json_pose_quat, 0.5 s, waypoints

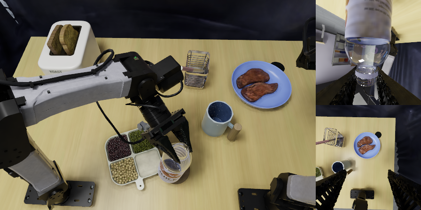R 275 -354 302, 42 2 -91, 1 -100 -2, 94. L 74 -35 207, -69 -56 -45, 67 -73 -11, 39. Camera -88 2 713, 50 4 -87, 5 -100 -2
{"right": {"position": [0.275, -0.354, 0.302], "rotation": [0.009, -0.976, -0.004, -0.217], "gripper": 0.094}, "left": {"position": [0.074, -0.035, 0.207], "rotation": [0.144, 0.784, 0.335, -0.502], "gripper": 0.039}}

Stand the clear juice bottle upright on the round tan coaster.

{"left": {"position": [0.079, -0.040, 0.199], "rotation": [0.178, 0.794, 0.316, -0.488], "gripper": 0.000}}
